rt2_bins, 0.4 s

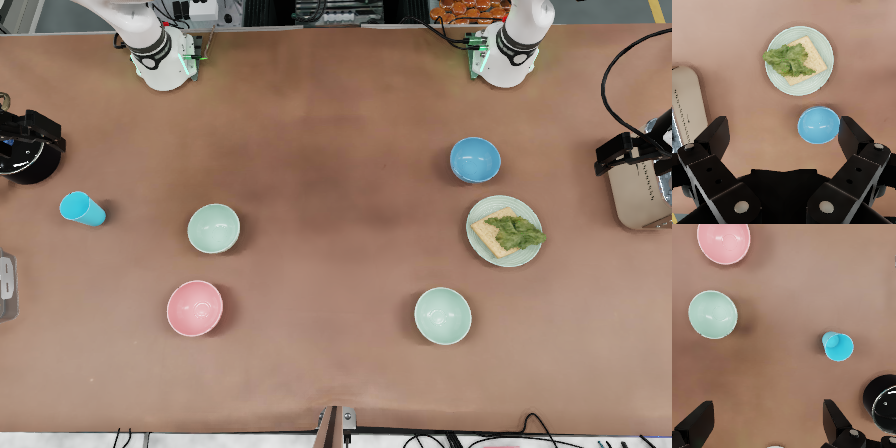R 516 -498 444, -10 -1 -99, 11 -99 0, 89. L 563 490 455, -4 3 -100, -1 -100 -3, 89. Camera 854 31 1052, -32 -2 -95, -1 100 -2

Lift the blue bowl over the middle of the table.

0 128 128 128 128 128 128 0 109 127 102 123 127 128 24
